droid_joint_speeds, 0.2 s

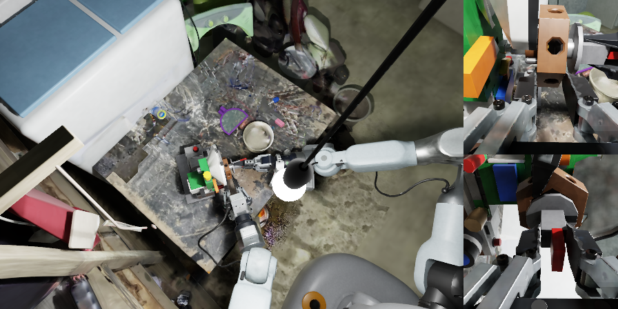R joints -121 -18 66 105 -2 4 29, 616 -228 192, 83 56 0, 1 0 100, 20. L joints 131 73 -89 -99 -114 -16 -31, 622 -181 179, 74 -62 -27, -64 -77 2, 22. Camera 483 17 1099, 17 -28 -94, -85 -53 0

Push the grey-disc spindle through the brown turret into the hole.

[-0.01, -0.02, 0.00, -0.01, 0.01, -0.01, 0.02, 1.00, 0.00, 0.00, 0.00, 0.00, 0.00, 0.00, 0.00, 1.00]
